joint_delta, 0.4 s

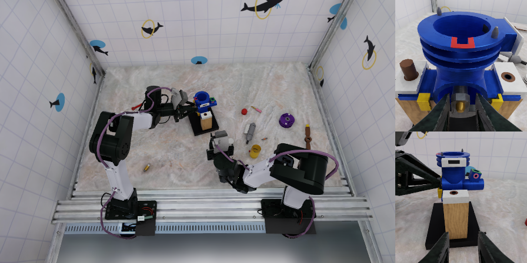R joints 69 97 26 59 56 9, 261 -32 138, 98 19 -11, 19 -98 1, 26. L joints -15 111 58 25 57 22, 408 57 128, 27 -93 -26, -96 -28 3, 23. Camera -174 2 945, 49 4 -87, 0 -100 -4

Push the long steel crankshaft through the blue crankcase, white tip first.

R500500500500500500499 L525531447692545450490
